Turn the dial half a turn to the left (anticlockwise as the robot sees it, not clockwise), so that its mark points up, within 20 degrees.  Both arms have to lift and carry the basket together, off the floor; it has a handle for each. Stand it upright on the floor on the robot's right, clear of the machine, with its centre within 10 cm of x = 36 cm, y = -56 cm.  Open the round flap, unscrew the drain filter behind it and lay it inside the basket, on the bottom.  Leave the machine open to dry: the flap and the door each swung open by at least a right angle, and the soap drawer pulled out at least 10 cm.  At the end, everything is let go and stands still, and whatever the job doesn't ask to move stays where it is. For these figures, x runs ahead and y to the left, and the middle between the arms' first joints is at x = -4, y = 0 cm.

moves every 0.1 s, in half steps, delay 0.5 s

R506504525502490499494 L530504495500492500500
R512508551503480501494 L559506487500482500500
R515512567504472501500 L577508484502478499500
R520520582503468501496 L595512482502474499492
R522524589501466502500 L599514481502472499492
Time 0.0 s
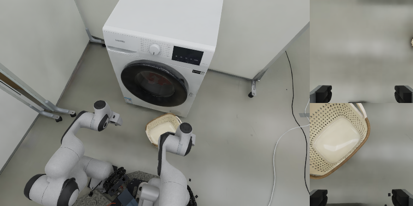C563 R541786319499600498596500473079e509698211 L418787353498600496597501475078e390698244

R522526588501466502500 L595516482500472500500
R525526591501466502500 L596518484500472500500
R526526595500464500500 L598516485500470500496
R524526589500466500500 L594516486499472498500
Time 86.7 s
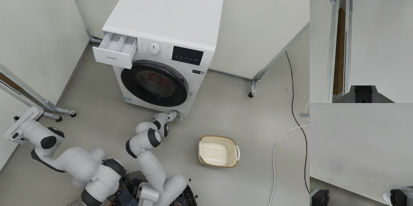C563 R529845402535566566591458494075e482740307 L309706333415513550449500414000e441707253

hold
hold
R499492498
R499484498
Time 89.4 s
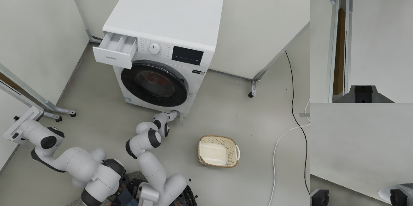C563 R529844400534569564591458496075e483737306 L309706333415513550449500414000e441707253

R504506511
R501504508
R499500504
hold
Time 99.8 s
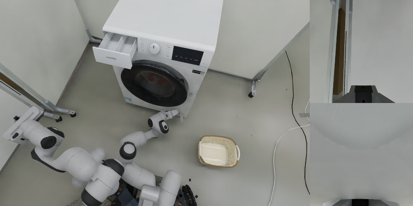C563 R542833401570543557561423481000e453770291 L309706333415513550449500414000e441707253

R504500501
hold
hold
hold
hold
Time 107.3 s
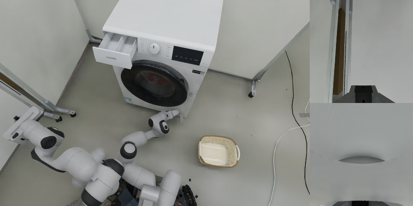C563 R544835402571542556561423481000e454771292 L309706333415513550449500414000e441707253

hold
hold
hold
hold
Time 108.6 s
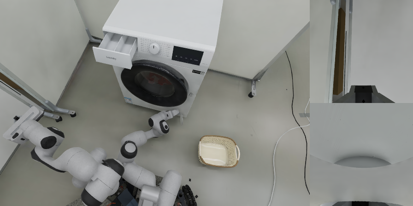C563 R544835402570544556562423483000e455770292 L309706333415513550449500414000e441707253

R513494500505500496500
R511492501505498496500
R509490501507498496500
R509488501507498496500
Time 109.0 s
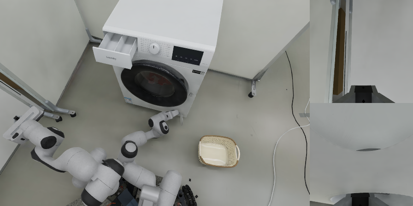C563 R543839401570546555563424484000e455770293 L309706333415513550449500414000e441707253

R509488503507498496500
R509488503507498496500
R509488503507498496500
R509488501505498496500
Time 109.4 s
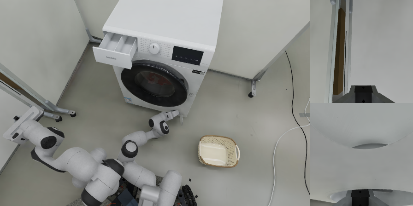C563 R544840400570546554563424484000e455770293 L309706333415513550449500414000e441707253

R507488502506500498500
R507488502
R507488502
R507488502
R507488502
R507488502
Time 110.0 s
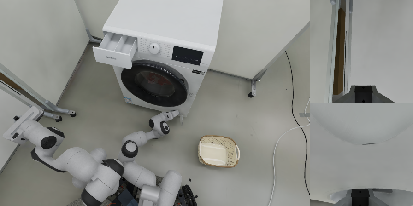C563 R544840400570545556562423485000e455771293 L309706333415513550449500414000e441707253

R507488502
R502488493503502497508
R497486484503502497508
R489488478504500501515
R479490473504498507511
R466498471504494518520
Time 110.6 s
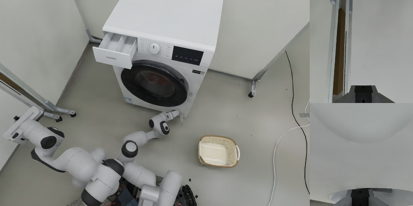C563 R544840400570545556563424484000e455771293 L309706333415513550449500414000e441707253

R455506470500492527514
R447512471499492536522
R443514474497490543513
R445512478495488544522
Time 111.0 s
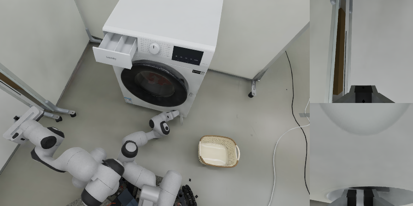C563 R544839400569544557562424483012e455771293 L309706333415513550449500414000e441707253

R446508482494488546514
R444506482493486544523
R440502484493486544514
R444500489494486540517
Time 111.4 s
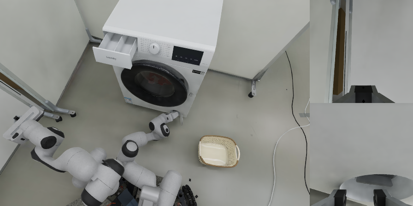C563 R540840398563547561569429484038e456766293 L309706333415513550449500414000e441707253

R448496494495488535508
R461492504495490525507
R473492515495492516500
R479492519495494510500
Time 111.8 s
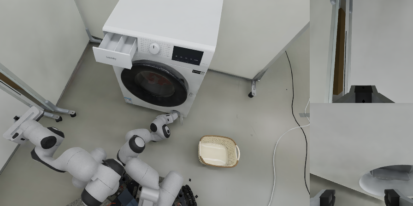C563 R535843397550557565581443488065e464753299 L309706333415513550449500414000e441707253

R483494524496494508500
R483496524496494506500
R485498524495494504500
R486498521495494504500
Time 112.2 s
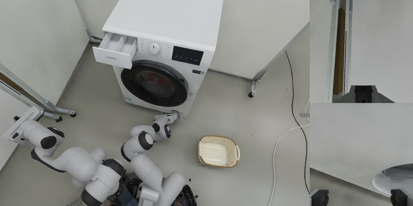C563 R531844397539564566589455491076e473743303 L309706333415513550449500414000e441707253

R486498523494494502500
R485500518494496502500
R483500512494496502500
R483504507492496502500
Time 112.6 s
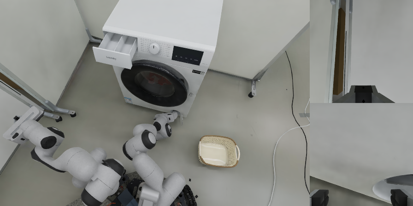C563 R531843400537565567590457491076e476742304 L309706333415513550449500414000e441707253

R483508506492496501500
R485510505492496501500
R487512504492496501500
R487510504492496501500
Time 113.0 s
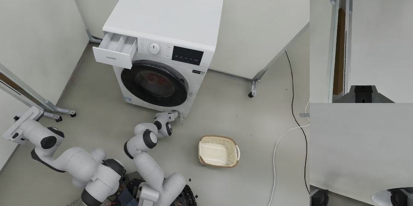C563 R532843402536564568590458491076e478742306 L309706333415513550449500414000e441707253

R485510507494496500500
R485506507494496500500
R483506507494496500500
R485506507494496500500
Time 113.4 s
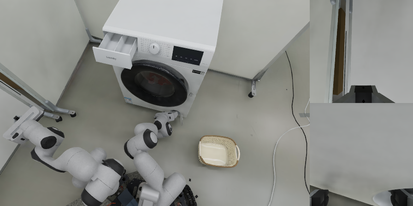C563 R532843402536565567591458492076e478742306 L309706333415513550449500414000e441707253

R485506507494496500500
R487504506494496500500
R490502503
R496498501
R497496499
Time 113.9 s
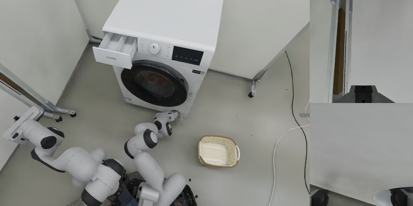C563 R532844402536565567591458492076e478743306 L309706333415513550449500414000e441707253

R499494498
R499494498
R499494498
R499496498
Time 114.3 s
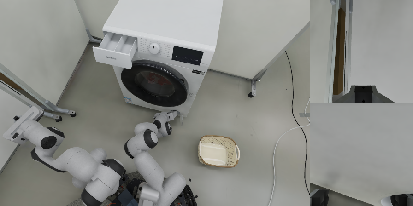C563 R530845403535566566590458495076e479743306 L309706333415513550449500414000e441707253

hold
R499500496
R499502496
R501502496
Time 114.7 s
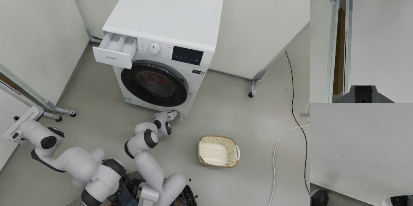C563 R530845403535567566590458495076e479742306 L309706333415513550449500414000e441707253

R501502496
R501500496
R503504495
R501508496
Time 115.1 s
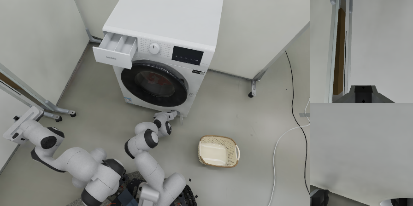C563 R530844403535567566591458495076e479742306 L309706333415513550449500414000e441707253

R503512495
R503514497
R508514498
R510514499
R508512499
R507510502
R503508503
R503506503
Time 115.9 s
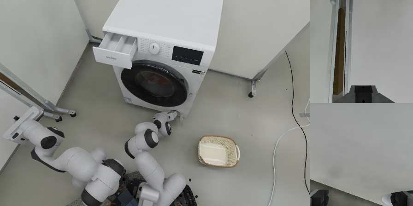C563 R530846402534568565591458495076e479742306 L309706333415513550449500414000e441707253

R501506504
R503506503
R503506503
R501504504
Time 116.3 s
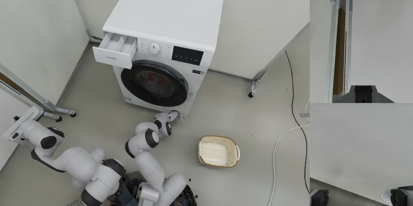C563 R531847402535568564591459495076e480742307 L309706333415513550449500414000e441707253

R501504504
R502502506
R500498506
R500496506
R500496506
R501496504
hold
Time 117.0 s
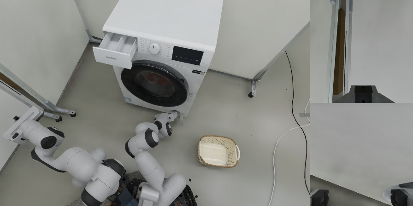C563 R531848401534567565591458496076e480743307 L309706333415513550449500414000e441707253

hold
hold
R498498488
R494496475
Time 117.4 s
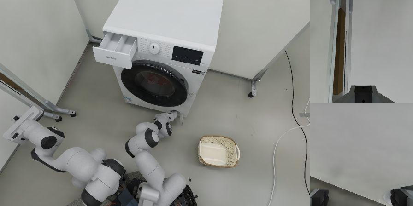C563 R531848402534567566591458496076e480744307 L309706333415513550449500414000e441707253

R490492463501502497500
R489488453501502496500
R502478455501506483494
R514468460501508470494
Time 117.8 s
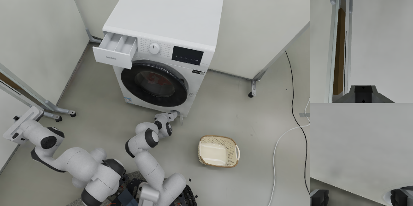C563 R531848402534567566591458495076e479744307 L309706333415513550449500414000e441707253

R528460468502510460487
R535460472499512452487
R540462474499512450487
R545462477498512448487
R550464478498512448487
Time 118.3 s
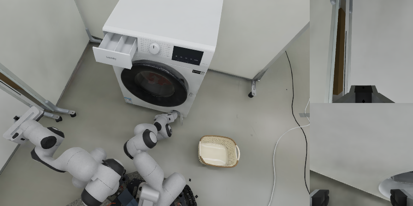C563 R531846399537565567589456494070e476744305 L309706333415513550449500414000e441707253

R552466479498512448487
R551478482499510458487
R549488484500508466487
R548500487499508477487
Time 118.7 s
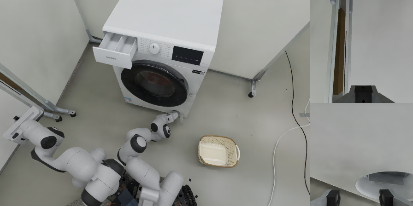C563 R536839397552555565579440488047e463752298 L309706333415513550449500414000e441707253

R549508490498508486495
R548512493498508492491
R547516495499508496500
R539514496499506498500
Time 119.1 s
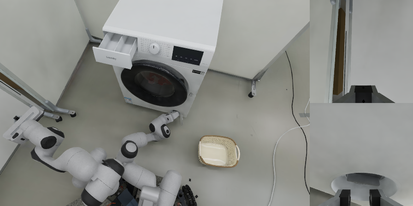C563 R542834396564543564564425485015e454766291 L309706333415513550449500414000e441707253

R535514499
R531514498
R525512498
R521512501
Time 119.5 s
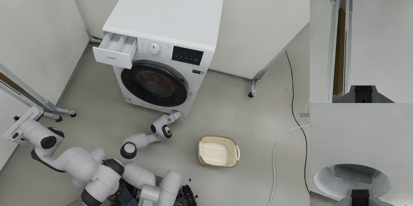C563 R547835396568538563558420485000e454773291 L309706333415513550449500414000e441707253

R518510505
R513510502
R514508504
R514508506
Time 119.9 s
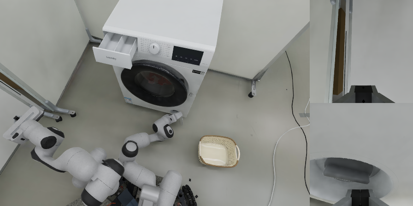C563 R551836397569537562558420484000e456775294 L309706333415513550449500414000e441707253

R512508505
R511506503
R510506499498502501496
R508506498
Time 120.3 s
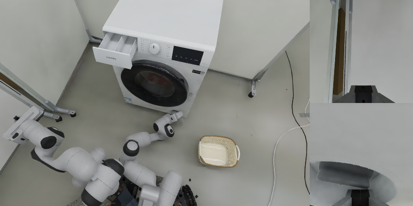C563 R552836398569537562558420483000e457775296 L309706333415513550449500414000e441707253

R508506498
R508506498
R505506496
R505506496497502499504
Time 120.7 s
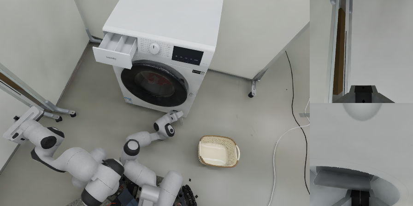C563 R553836399569537562558420483000e458776296 L309706333415513550449500414000e441707253

R504506494
R503506495
R503504495
R501502496
hold
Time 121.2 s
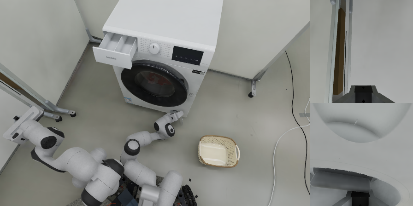C563 R554836400569537562558420483000e458776297 L309706333415513550449500414000e441707253

hold
hold
hold
hold
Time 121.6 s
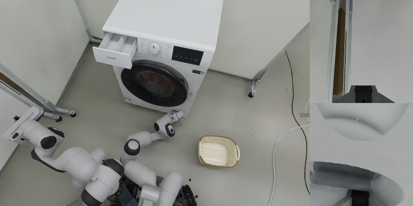C563 R554837399569537562558420483000e458776297 L309706333415513550449500414000e441707253

R494496500
R492494501499500498500
R490492501499500496500
R490488501498500492500
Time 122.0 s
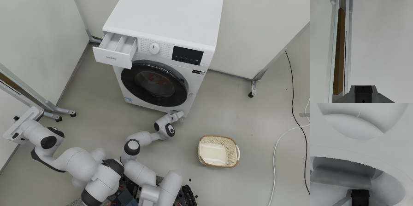C563 R554837399570537561557420484000e458776297 L309706333415513550449500414000e441707253

R490486501496500489500
R492484502496500482500
R494482502498500480500
R497484503499500477500
R497484503498498475500
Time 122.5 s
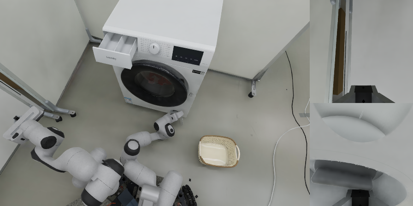C563 R554837399570537561557419484000e458776296 L309706333415513550449500414000e441707253

R497484505498498475500
R498484507498498475500
R498484507498498475500
R498484507498498475500
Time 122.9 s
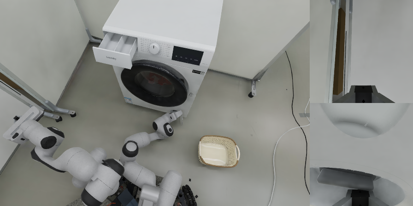C563 R553837399572536559553416486000e456779294 L309706333415513550449500414000e441707253

R498484507498496475500
R498484507500496479500
R500486506501498485500
R500486506503498491500
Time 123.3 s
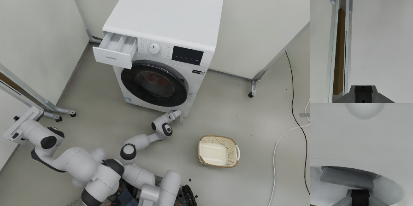C563 R552836399575531558545411489000e454785290 L309706333415513550449500414000e441707253

R500486506504498492500
R500486506504500494500
R499488504504500494500
R499490503
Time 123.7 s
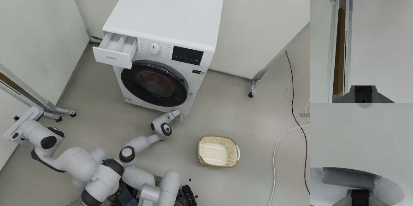C563 R552835399577526558538408491000e453791287 L309706333415513550449500414000e441707253

R502496499
R506500498
R506500498
R506500498
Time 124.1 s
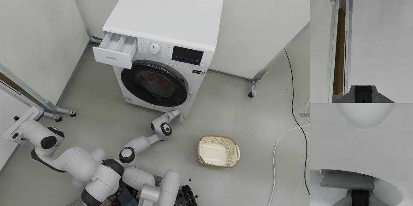C563 R552835400578524558536407491000e453793287 L309706333415513550449500414000e441707253

R506500498
R506500498
R506500498
R506500498
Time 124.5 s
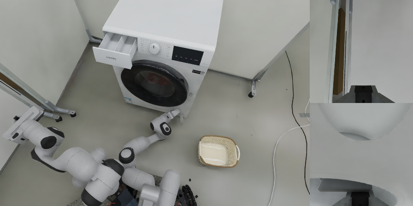C563 R551834400578524558536407490000e453793286 L309706333415513550449500414000e441707253

R506500498
R506500498
R502500493
R500500487499498498500
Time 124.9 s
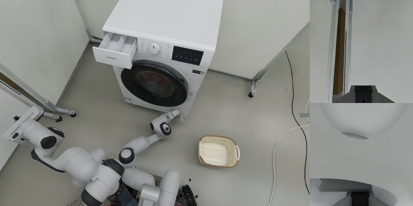C563 R551834400578523558536407489000e453793286 L309706333415513550449500414000e441707253

R498500480501498504500
R495502472502498512500
R495508472505498523514
R493514473509500535510
R483520478512500549520
R473520488514500563509
R462516493515502573519
R456508500517502579513
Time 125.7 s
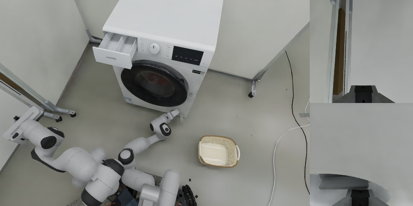C563 R551833399577522559535407489001e452794285 L309706333415513550449500414000e441707253

R451498503518502582521
R445492505519502584512
R446484507514502571508
R447474511511502555500
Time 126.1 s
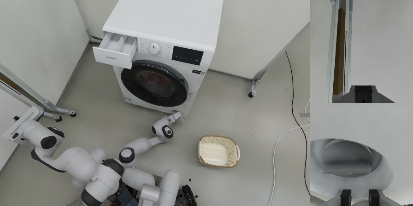C563 R553836395574525562541410487023e453791287 L309706333415513550449500414000e441707253

R450468514510502543500
R452468513507500535500
R454472513508498531500
R456472514507498529500
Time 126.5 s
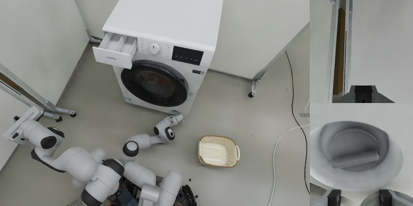C563 R552840393567538564561423482046e457777295 L309706333415513550449500414000e441707253

R457466518509498527500
R459462522509500527500
R459462524508502525500
R461462523509502520500
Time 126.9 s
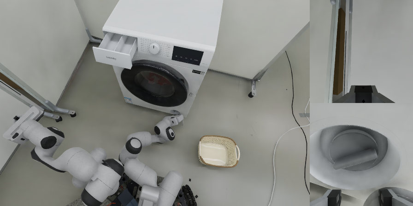C563 R551841393564543564567429480046e460769298 L309706333415513550449500414000e441707253

R463464522510502518500
R467466521508500512500
R471468520507498508500
R478472517506498504500
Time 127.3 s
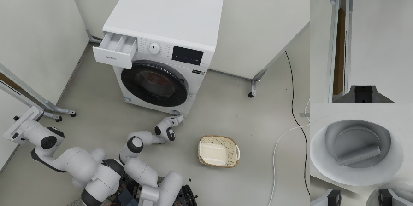C563 R551841392562546564570431482046e461765299 L309706333415513550449500414000e441707253

R487482511
R496490506
hold
hold
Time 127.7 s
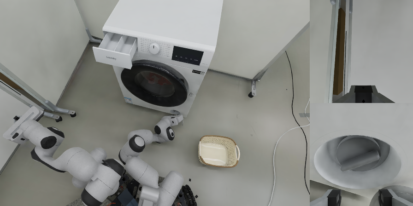C563 R548840393559549564575437479046e463759300 L309706333415513550449500414000e441707253

hold
hold
hold
hold
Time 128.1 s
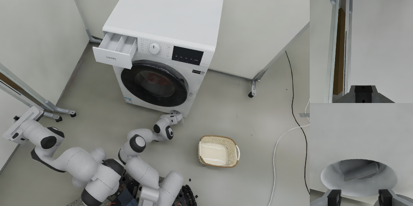C563 R545837395557549566577439479046e464756300 L309706333415513550449500414000e441707253

hold
hold
hold
hold
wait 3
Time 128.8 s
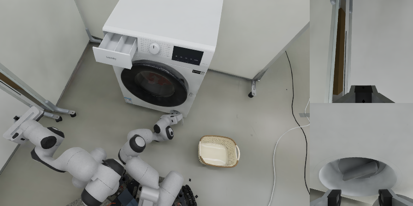C563 R546837395558549566576438479046e463756300 L309706333415513550449500414000e441707253

hold
R503500510
R506502517
R507502523
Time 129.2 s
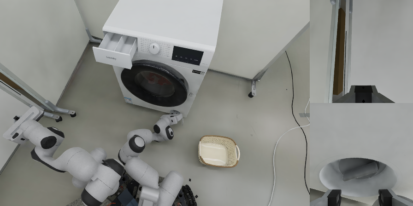C563 R546837395558548566575437480046e463757299 L309706333415513550449500414000e441707253

R509504527
R511506528
R512506525
R513506527
